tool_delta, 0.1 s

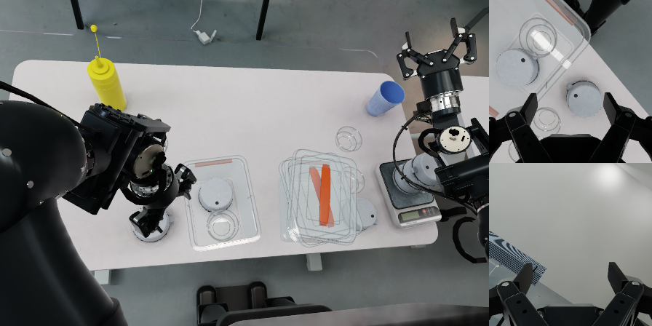R 505 490 543, -19 -24 95, 82 -57 3, 87. L -32 696 143, 21 97 -16, -60 0 -80, 87. Camera 851, 16 92 35, 99 -17 0

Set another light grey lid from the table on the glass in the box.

L470520506500500499501
